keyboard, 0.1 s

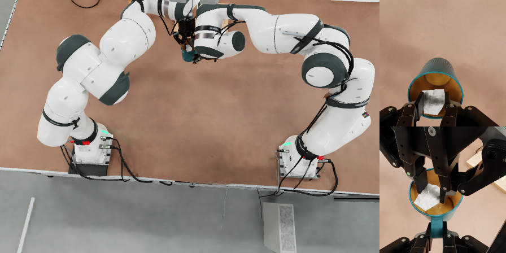R 39 996 670, -40 83 40, 71 0 70, 17. L -3 968 705, 6 99 -15, 95 -1 30, 34. Camera 1204, 0 96 29, 100 0 0

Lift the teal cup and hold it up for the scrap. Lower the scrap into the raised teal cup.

R> x17 L> f1 x33
